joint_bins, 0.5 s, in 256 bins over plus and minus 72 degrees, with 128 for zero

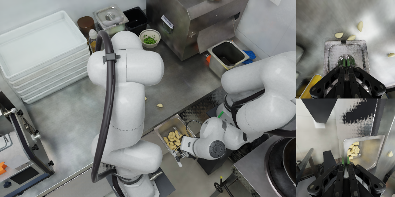R joints -15 -31 131 -163 -5 171 34, -2 -2 -36, 46 0 -89, 89 2 46, 11. L joints -47 13 17 -139 5 154 96, 444 79 64, 8 8 -99, -78 62 -2, 8. Camera -319 431 1233, 44 -29 -85, -55 -83 0

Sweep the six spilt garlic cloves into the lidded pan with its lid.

128 128 128 128 128 128 129 0 133 128 115 127 132 133 164 0
